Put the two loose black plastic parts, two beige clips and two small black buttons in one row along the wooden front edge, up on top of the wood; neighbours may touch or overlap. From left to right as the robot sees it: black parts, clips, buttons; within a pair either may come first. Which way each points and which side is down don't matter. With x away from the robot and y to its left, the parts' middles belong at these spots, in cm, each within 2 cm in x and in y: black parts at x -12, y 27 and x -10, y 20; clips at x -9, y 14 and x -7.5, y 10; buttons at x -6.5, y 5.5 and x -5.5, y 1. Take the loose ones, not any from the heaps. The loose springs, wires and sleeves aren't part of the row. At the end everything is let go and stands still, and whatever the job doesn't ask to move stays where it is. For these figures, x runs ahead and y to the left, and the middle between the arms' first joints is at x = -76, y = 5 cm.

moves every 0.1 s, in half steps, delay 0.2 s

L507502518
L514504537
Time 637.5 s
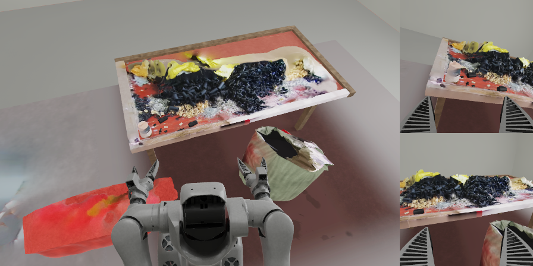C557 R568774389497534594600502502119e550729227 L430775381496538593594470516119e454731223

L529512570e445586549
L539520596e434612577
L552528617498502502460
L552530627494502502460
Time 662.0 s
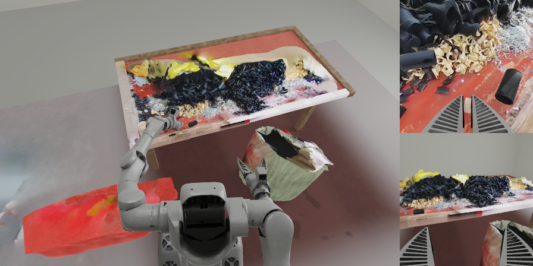C557 R568774389497534594600502502119e550729227 L468826486528577558590500456013e421727363

L504464492
L509452478
L514450465
L507472472
L501496488
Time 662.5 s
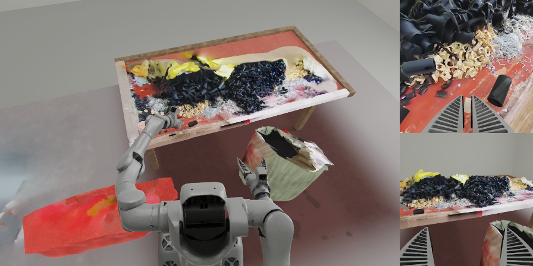C557 R568774389497534594600502502119e550729227 L471816482528576558590500456013e417727361

L496502498
hold
hold
hold
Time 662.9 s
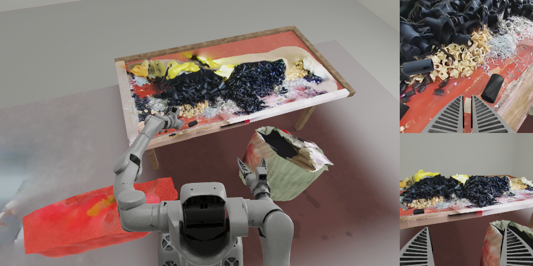C557 R568774389497534594600502502119e550729227 L471816481528577558590500456013e414729358

hold
L507498486
L515496473
L527502449
L531506435
L527516441
L520522455
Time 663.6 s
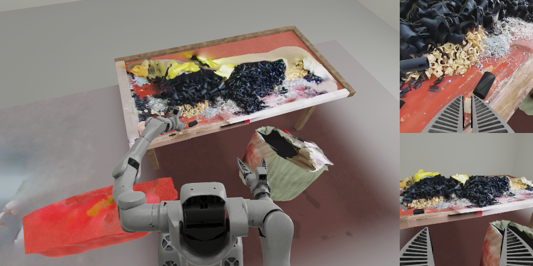C557 R568774389497534594600502502119e550729227 L475814475528576558590500457013e412733355

L513520473
L509518482
L504514492
L502508496
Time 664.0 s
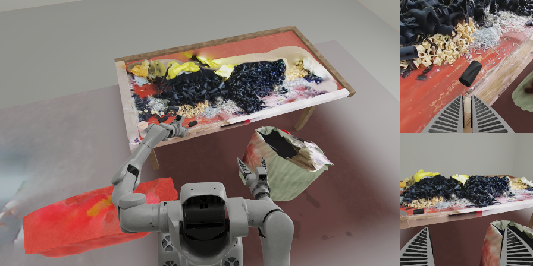C557 R568774389497534594600502502119e550729227 L478818466528577557590500456013e411738350

L502504500
L500502502
L500500502502500502516
L500502502500500502516
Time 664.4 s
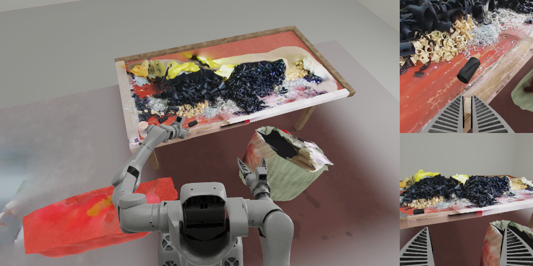C557 R568774389497534594600502502119e550729227 L479819466528577557590500456013e411739349

L500502502500500500511
hold
hold
hold
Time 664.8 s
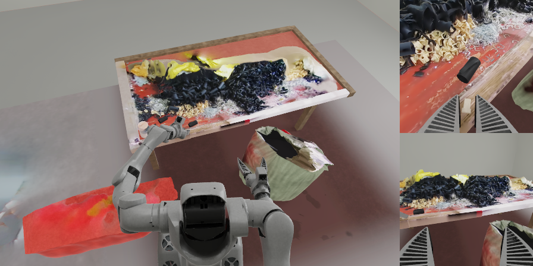C557 R568774389497534594600502502119e550729227 L479819466528577557590500456026e411739349

hold
L488488499
L478476501
L450468501496496502500
L426464504494492502500
L403470509492486504500
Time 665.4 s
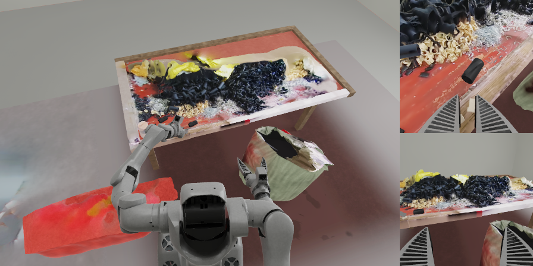C557 R568774389497534594600502502119e550729227 L475817466527577557590500457026e409738349

L392482507490484503500
L385496508488482505500
L383504508486480505500
L401514509488482503500e489458519
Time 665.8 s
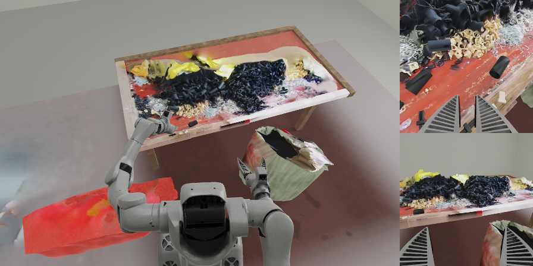C557 R568774389497534594600502502119e550729227 L456812468520581555594500466026e405733349

L415520510488482503500e495458524
L433518517492484504500
L463516514494486502500
L492510508496494502500
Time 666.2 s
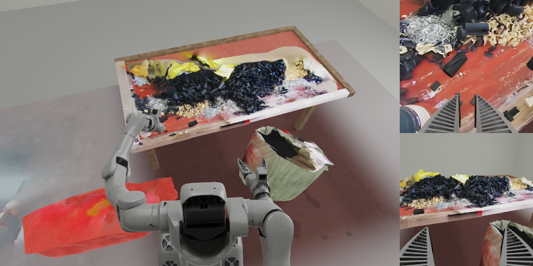C557 R568774389497534594600502502119e550729227 L437816469511587549598500478026e403726352

L500500504
L502496502
hold
hold
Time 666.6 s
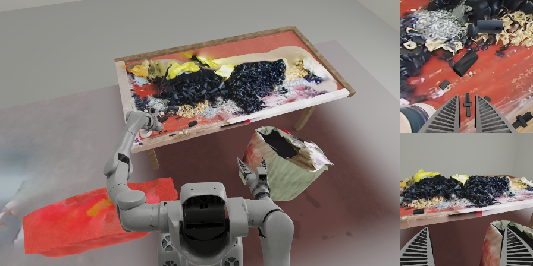C557 R568774389497534594600502502119e550729227 L434818470508588547598500482026e405725355

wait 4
L502514500502500498500
L502528500504500498500
L500534498506500498500
L500532498506500498500
L500526496
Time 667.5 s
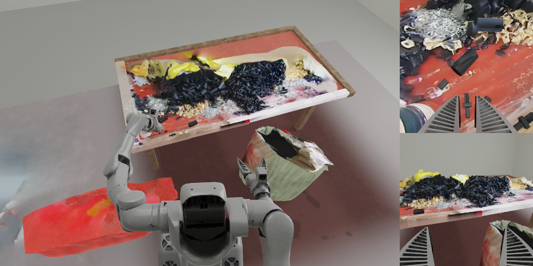C557 R568774389497534594600502502119e550729227 L434821470509587549598500482026e405726354

L500518498502502500500
L500510500
L498506500
L498506500502500500500
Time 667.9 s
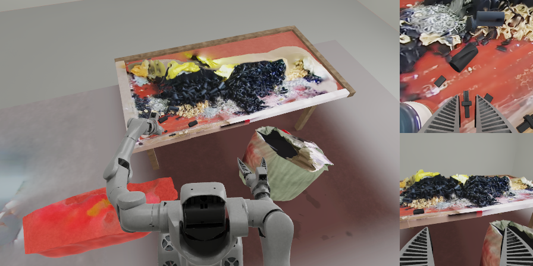C557 R568774389497534594600502502119e550729227 L434825470509586551598500481026e405729352

L498506500
L500502500502500500494e492494498
L500502500502500498494e494492500
L500500500500500500500
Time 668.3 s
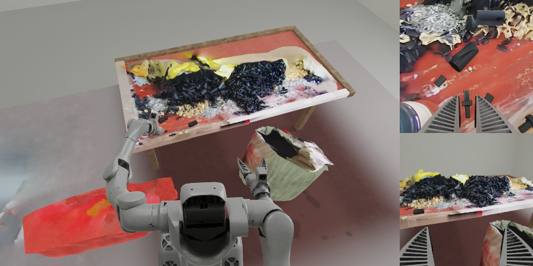C557 R568774389497534594600502502119e550729227 L433825470509585551598501481025e404729352

L500500500
hold
hold
hold
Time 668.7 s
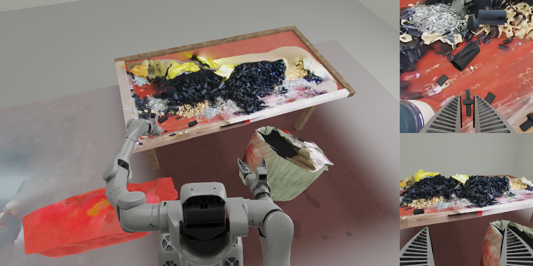C557 R568774389497534594600502502119e550729227 L433826469509586551598501481021e404729351

L504498504
L506500506
L504500504
hold
L500498502502500498487
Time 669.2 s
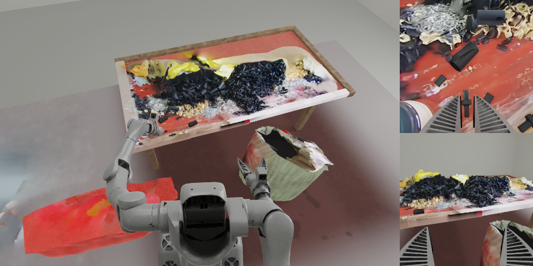C557 R568774389497534594600502502119e550729227 L434826470509585551598501481021e404729351

L500500502502500498487
L500500500500500500493
L500500500500500500493
L500500500500500500493
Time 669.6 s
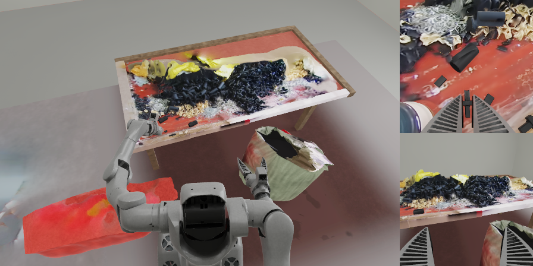C557 R568774389497534594600502502119e550729227 L434826470509585552598500481015e404730351

L500484496
L500466492
L503454480
L505450470
L505474476e483496487
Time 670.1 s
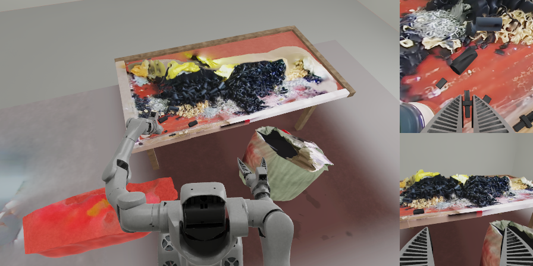C557 R568774389497534594600502502119e550729227 L434819469510585552598500482015e402729350

L503496488e490492498
L494496502
L498494506
L500496502
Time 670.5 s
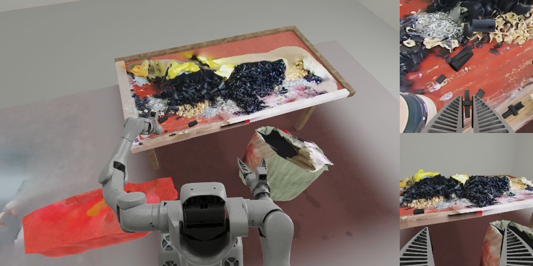C557 R568774389497534594600502502119e550729227 L435816466509585552598500481015e400729348

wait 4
L505496482
L510492462
L513508443
L513520437e476514459
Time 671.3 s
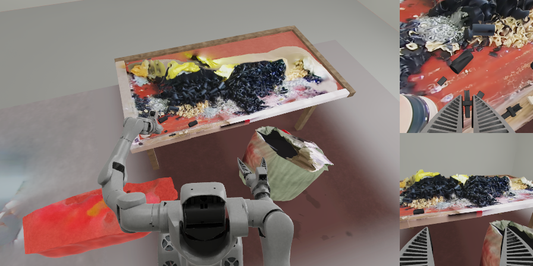C557 R568774389497534594600502502119e550729227 L436814465510584553598500482015e399730346

L508528450e477500473
L493522474
L495516488
L500514492
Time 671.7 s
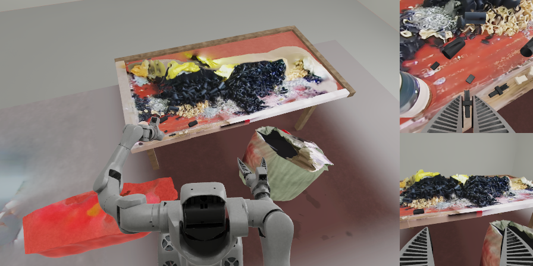C557 R568774389497534594600502502119e550729227 L438817455509585552598500481015e395732340

L500508498e492484504
L502506498e492480506
L490494507502500502514
L494498504500500500513
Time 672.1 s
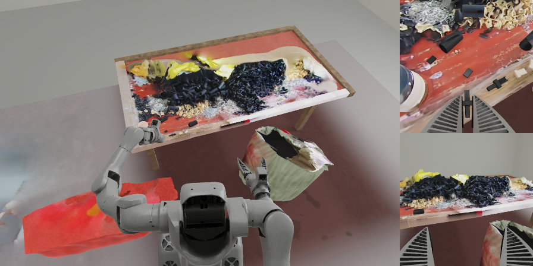C557 R568774389497534594600502502119e550729227 L439819453510585551598500481015e394732339

L498500500500500500510
hold
hold
hold
